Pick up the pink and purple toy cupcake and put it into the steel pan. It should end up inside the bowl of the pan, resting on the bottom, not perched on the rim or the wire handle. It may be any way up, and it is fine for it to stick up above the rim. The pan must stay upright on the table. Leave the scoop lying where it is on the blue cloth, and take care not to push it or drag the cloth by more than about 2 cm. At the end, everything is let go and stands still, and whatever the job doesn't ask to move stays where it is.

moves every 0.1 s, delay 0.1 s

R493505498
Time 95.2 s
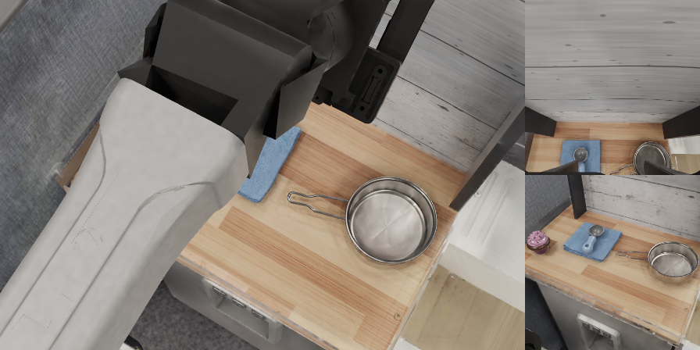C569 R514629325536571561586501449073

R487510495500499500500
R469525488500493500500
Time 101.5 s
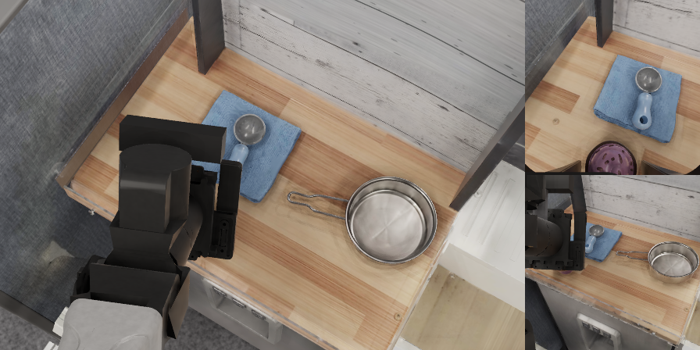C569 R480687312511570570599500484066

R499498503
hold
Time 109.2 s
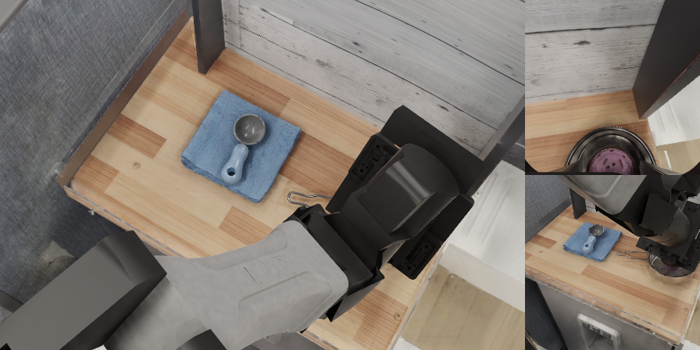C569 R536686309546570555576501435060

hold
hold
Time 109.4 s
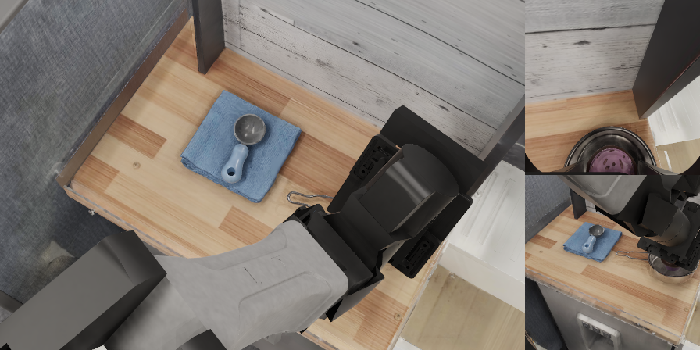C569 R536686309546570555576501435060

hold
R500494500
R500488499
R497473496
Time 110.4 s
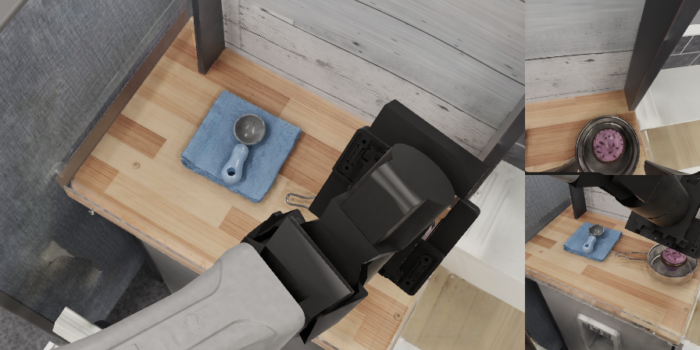C569 R530670301548569554575500434073

R494489497
R499488502
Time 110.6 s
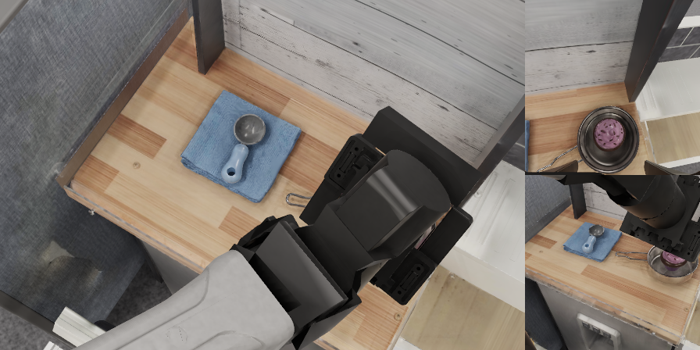C569 R528671300546572552575500434073

R502485504503498498500
R504484505504498497500
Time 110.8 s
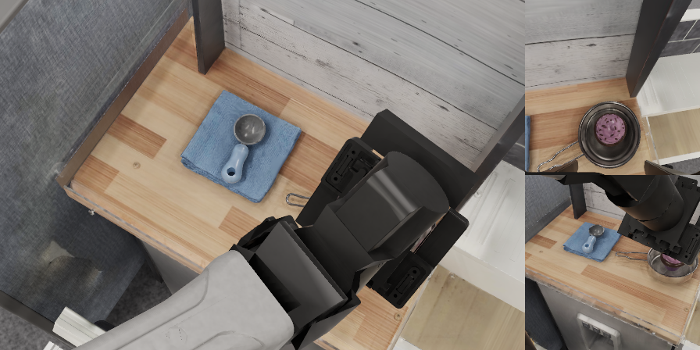C569 R528672299545573552575501434073

R505483506504498496500
R505484506504499496500
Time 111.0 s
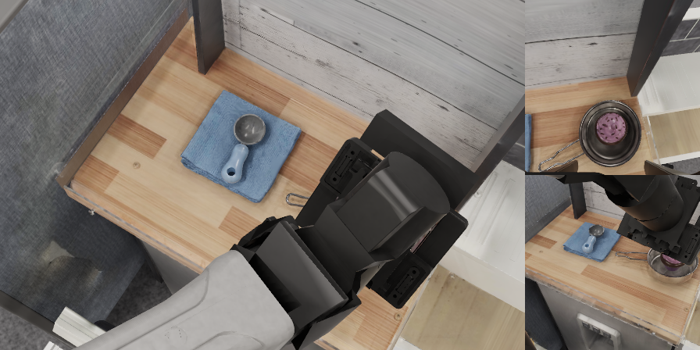C569 R528671299545572552576501434073

R504488504503499497500
R502494502
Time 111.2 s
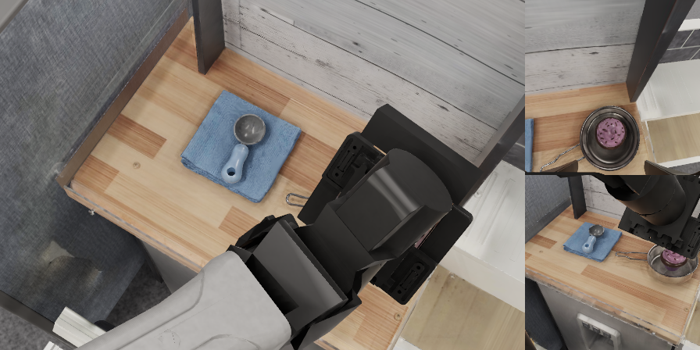C569 R529668301546570555576500435073

hold
hold
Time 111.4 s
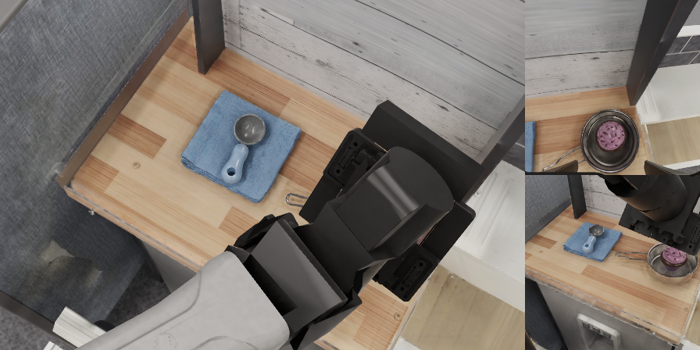C569 R529667301546569555576501435073

hold
hold
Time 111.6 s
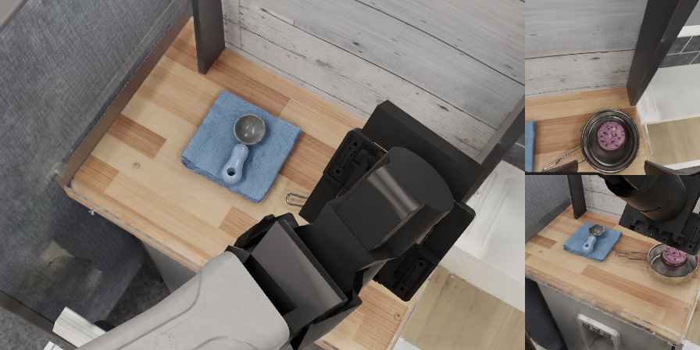C569 R529667301546569555576501435073

hold
hold
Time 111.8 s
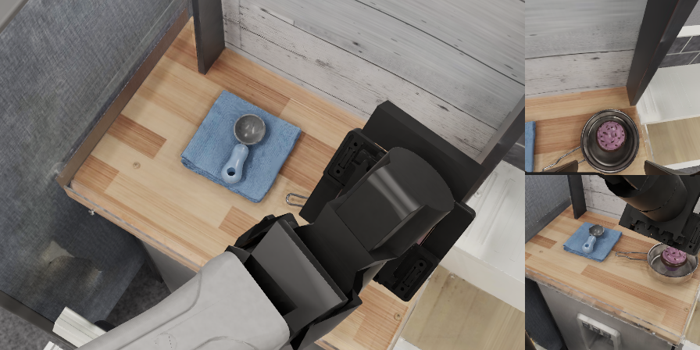C569 R529667301546569555576501435073

hold
hold
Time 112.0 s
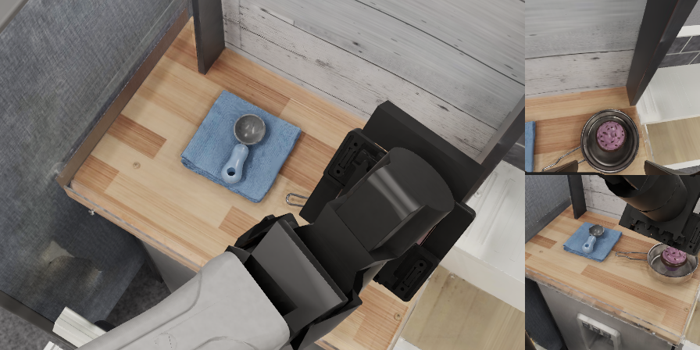C569 R529667301546569555576501435073

hold
hold
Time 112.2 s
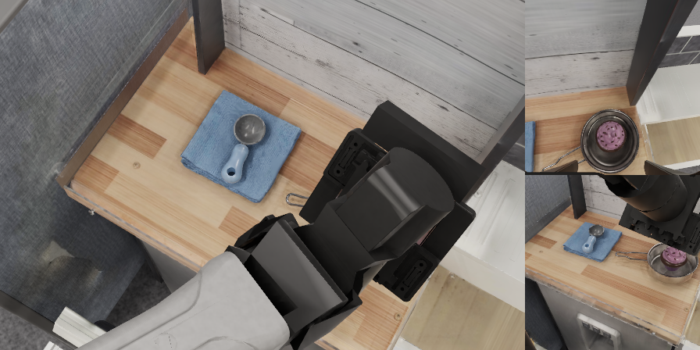C569 R529667301546569555576501435073

hold
hold
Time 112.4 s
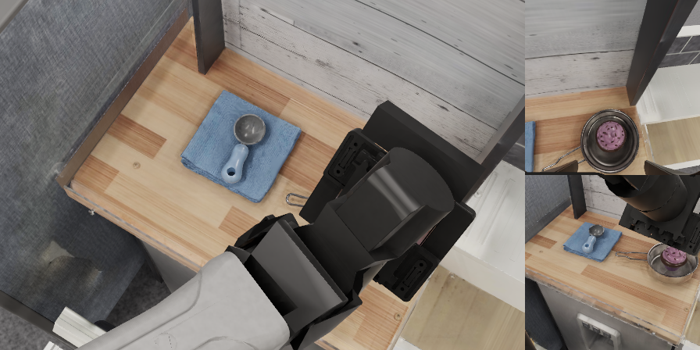C569 R529667301546569555576501435073

hold
hold
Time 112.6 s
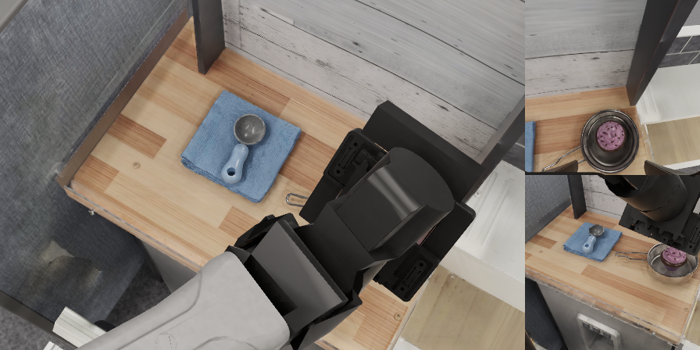C569 R529667301546569555576501435073

done
